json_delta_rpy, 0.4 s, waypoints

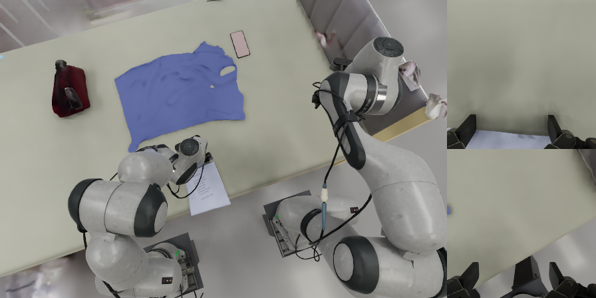R 321 -483 372, 0 0 -100, -53 -85 0, 88. L 359 35 -1, 2 -1 -100, 14 -99 1, 89. Camera 76 3 1226, 25 -9 -96, -32 -95 0

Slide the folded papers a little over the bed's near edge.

{"right": {"position": {"x": 3.0, "y": 74.6, "z": -31.0}, "rotation": {"roll": -3.0, "pitch": -3.3, "yaw": 13.7}, "grip": 0.89}, "left": {"position": {"x": -17.7, "y": -6.1, "z": 1.3}, "rotation": {"roll": 0.2, "pitch": 0.8, "yaw": 0.7}}}
